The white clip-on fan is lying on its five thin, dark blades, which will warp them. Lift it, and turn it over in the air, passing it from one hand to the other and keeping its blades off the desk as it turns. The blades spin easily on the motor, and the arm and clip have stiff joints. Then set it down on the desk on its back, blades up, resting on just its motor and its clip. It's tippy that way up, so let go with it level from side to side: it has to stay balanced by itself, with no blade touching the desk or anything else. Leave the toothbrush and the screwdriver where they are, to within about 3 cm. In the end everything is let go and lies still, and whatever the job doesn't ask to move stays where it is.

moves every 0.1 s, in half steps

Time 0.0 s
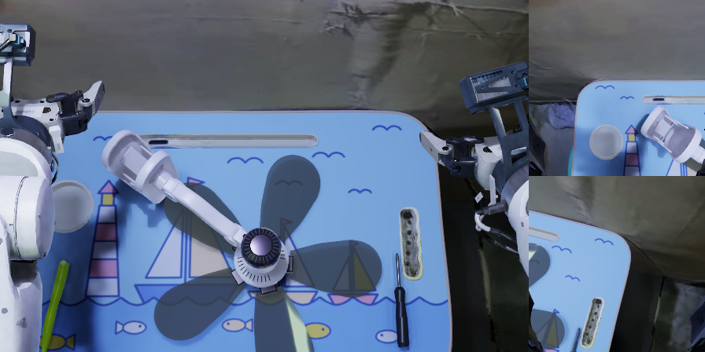C572 R564724345478559578596500527126e592719225 L440713351498557582600502501126e438705226

R472502489495492497460
R444504477491484494460
R430500475492482492460
R432502476492482492465
R430502475491480494477
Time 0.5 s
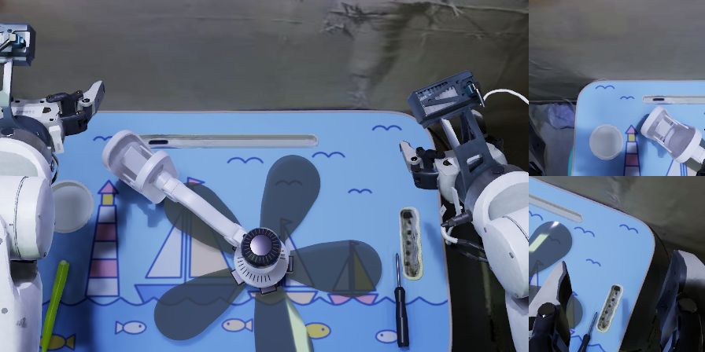C572 R550726339472567569592497540066e590719229 L440713351498557582600502501126e438705226

R430504475491480494490
R430506475490482491500
R430510474490482491500e500498535
R430508475491482494500e502498535
R434514476490480491500
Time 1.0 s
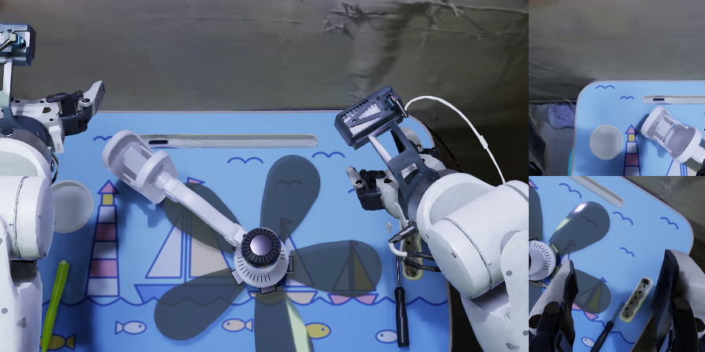C572 R533729332467575557584496555061e589719236 L440713351498557582600502501126e438705226

R432514476489480493500
R432514476491482494500
R432516474491482494500
R432518474490482491500e512488556
R434518474490482491500e544476584
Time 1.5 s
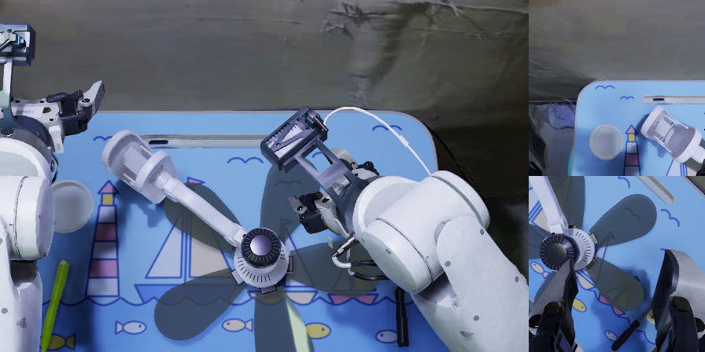C572 R515734324463582543574498568061e586718246 L440713351498557582600502501126e438705226

R443520481492480490500
R441522478492482490500
R445520479494484490500
R466514488497488493500
R471512491495492497500
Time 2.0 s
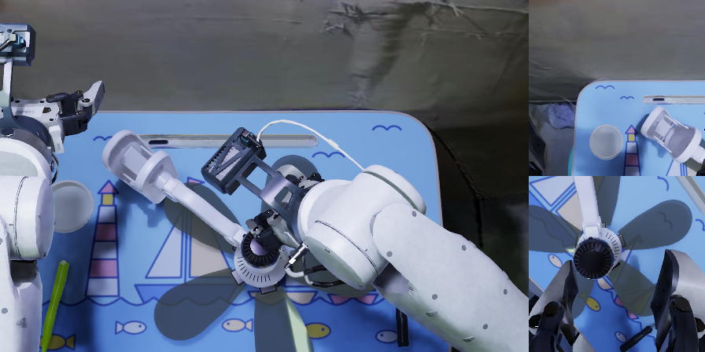C572 R503739319463587533564498577061e588713260 L440713351498557582600502501126e438705226

R470512489495492497500e494484534
R470510489497492497500e498482536
R479508495499494496500
R484508496499496496500
R485506494499496498500
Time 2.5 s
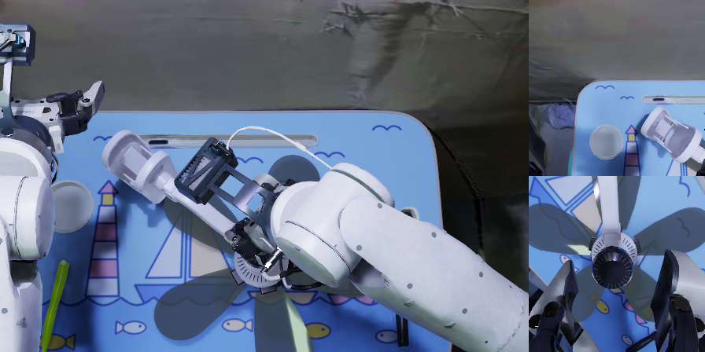C572 R497741317464589528560499580061e586710266 L440713351498557582600502501126e438705226

R489506495499496498500e509480531
R488504497499496498500e514476538
R493504503501496496500
R490504498
R492502498498498500500e505482522
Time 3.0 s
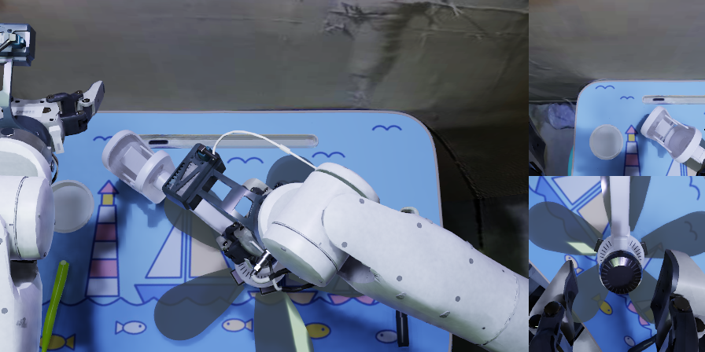C572 R494742315464590525557501582061e586707270 L440713351498557582600502501126e438705226

R496500501e509482523
R504500507
hold
hold
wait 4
R489526510
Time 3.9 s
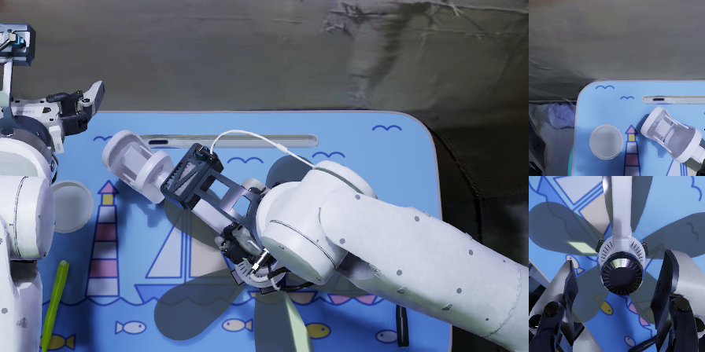C572 R493743316464590525557500582061e587705273 L440713351498557582600502501126e438705226

R481554518
R482560514
R483562512e486496507
R478560513e484494509
R484554515
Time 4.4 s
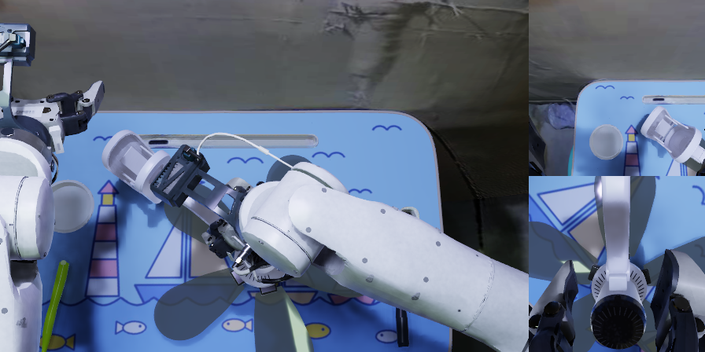C572 R488757321464590525557500582061e583705273 L440713351498557582600502501126e438705226

R490532506
R491526504
R487528505
R489528504
R493524504
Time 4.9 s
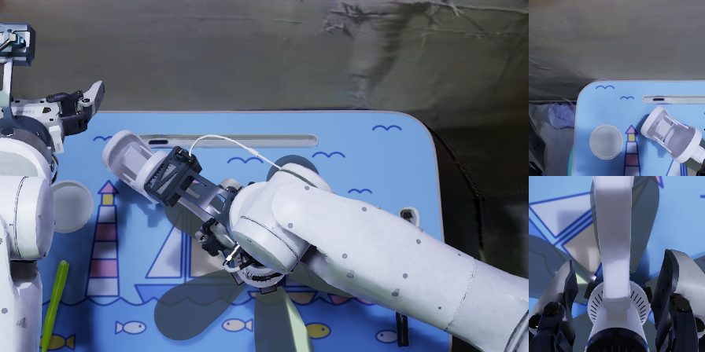C572 R486764323464590525557500582061e579705273 L440713351498557582600502501126e438705226

R493520503
R494516501
R494514501
R494514501
R494514501
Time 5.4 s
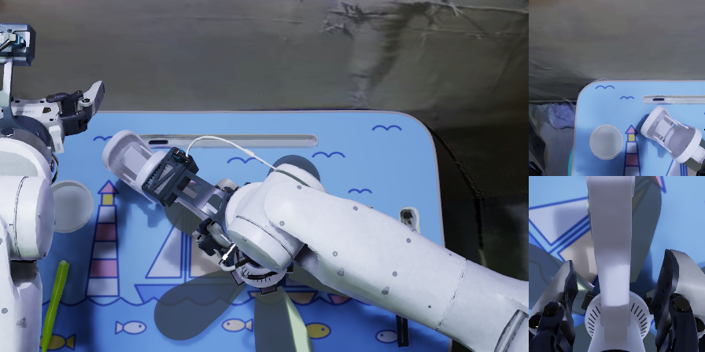C572 R485768324464590525557500582061e577705273 L440713351498557582600502501126e438705226

R494512501
R496506499500498500460
R499502498500498500460
R499502498500498500460
R499502498500498500470
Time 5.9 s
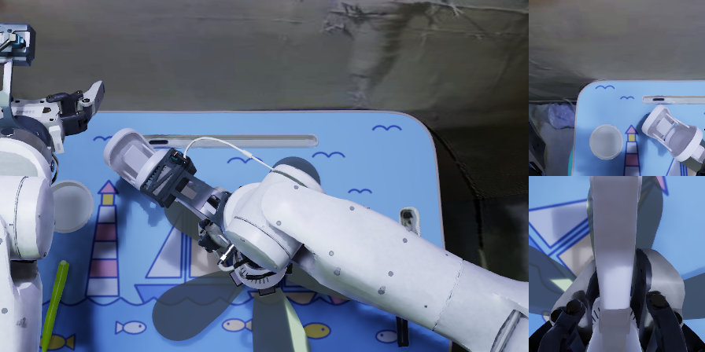C572 R484769324464590525557500582024e577706273 L440713351498557582600502501126e438705225

R500500498500500500476
R500500498500500500476
R500502498500500500476
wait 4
R501472496 L502504490498502500467
R501442496502498499490 L503506480495502497467
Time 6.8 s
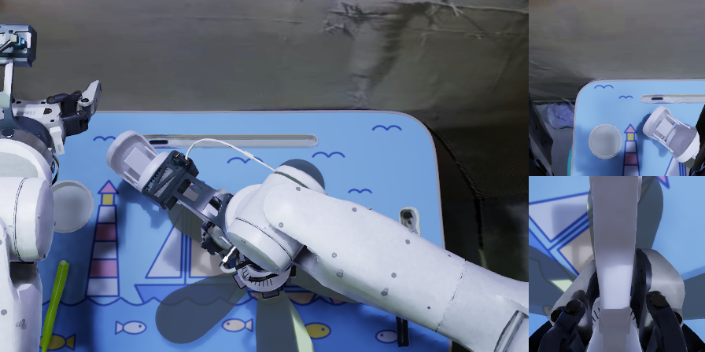C572 R485767322465591524557500582024e578705273 L440713350499558582600501500107e438705225

R496418501 L500510473493502496478
R492440506 L498506483497502497495
R496452507515492495490 L501508478495504497500
R503448505527486488490 L504512466491504496500
R498438501533482489490 L505514462491504496500
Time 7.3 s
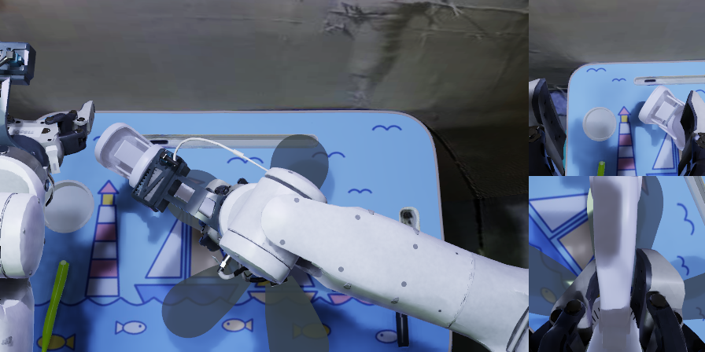C572 R486753323468589534550485585024e580703276 L442715344504562578600497497093e437705222

R498442500533480489490 L507514463491506494500
R502448500532482487490e514472530 L507516463489506493500
R503448503532482487490e513468534 L506514464489504495500
R505450505534482487490 L510514467491504496500
R505454503534482487490 L511514470491506494500
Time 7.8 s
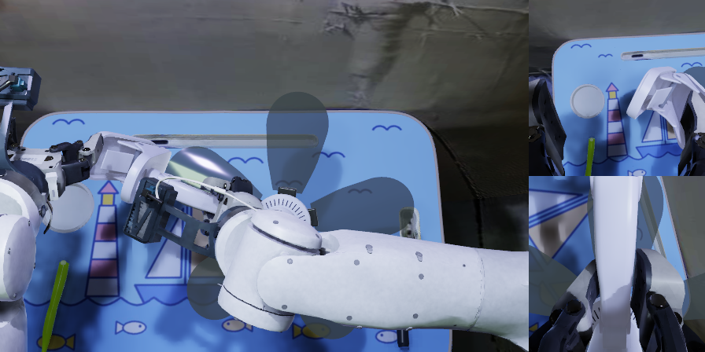C572 R487742323472580553533456583024e583697282 L445718335512569572599490492093e436705217

R506460501534480487490 L511516470489506493500e481494485
R506462501534480487490 L511516472489504495500e476492486
R508466502532482485490 L515518471489506495500
R508468502532482485490e509472523 L519518472489506495500
R510472502532482487490e512474519 L518516475489506495500
